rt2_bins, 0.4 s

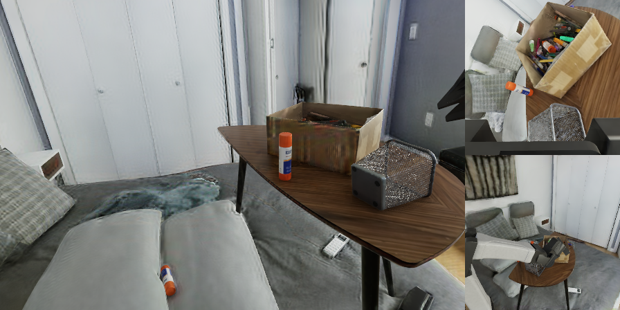R 363 -31 165, 76 45 -47, -1 -71 -70, 34. Camera 32 465 304, 88 -28 -39, -32 -94 -6

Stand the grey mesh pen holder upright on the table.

0 134 123 108 182 130 129 138
